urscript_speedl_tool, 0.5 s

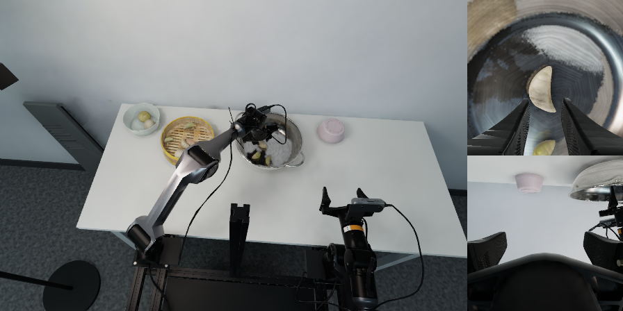R 352 794 346, 6 25 97, -100 4 5, 99. L 128 932 637, 21 95 24, 93 -27 24, 30. Camera 981, 1 86 52, 100 -1 0

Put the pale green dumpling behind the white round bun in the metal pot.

speedl(in_tool([0.000, 0.000, 0.000, 0.00, 0.00, 0.00]), a=5) # right
rq_move(0) # right
speedl(in_tool([0.079, -0.156, -0.154, 0.08, 0.15, -0.68]), a=5) # left
rq_move(180) # left
